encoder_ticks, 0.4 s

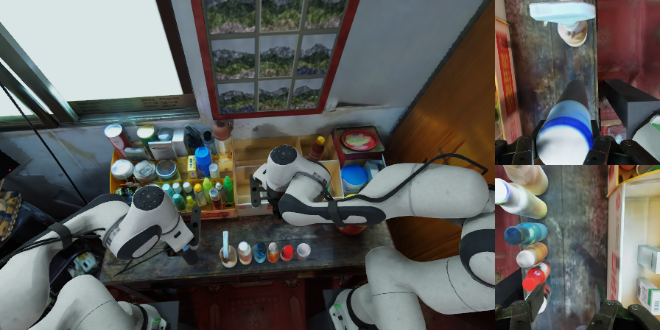R joints -93 25 134 -146 -23 124 -33, 320 -123 233, 0 -1 -100, 100 0 0, 62. L joints -46 -51 6 -166 7 115 47, 222 213 256, 1 1 -100, -100 4 -1, 52. Camera -93 -8 1179, 55 -2 -83, -7 -100 -2
987,2333,3570,392,1792,3463,1669,62,1523,1472,2118,158,2128,3360,2582,52

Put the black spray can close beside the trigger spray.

987,2333,3570,392,1792,3463,1669,62,1476,1617,2081,213,2073,3442,2517,12
